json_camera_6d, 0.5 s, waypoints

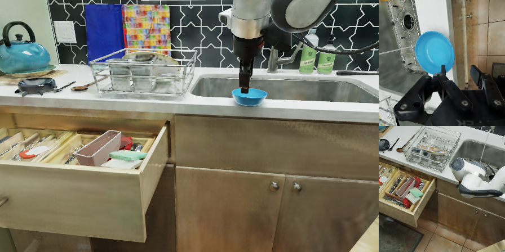R 166 -122 773, 12 65 75, -24 75 -62, 51. Camera 271, 0 -92 -39
{"arm": {"position": [0.166, -0.122, 0.773], "rotation": [0.962, 0.106, -0.250, -0.243, 0.750, -0.616], "gripper": 0.051}}

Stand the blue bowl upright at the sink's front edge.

{"arm": {"position": [0.184, -0.082, 0.818], "rotation": [0.962, 0.108, -0.252, -0.245, 0.750, -0.614], "gripper": 0.051}}
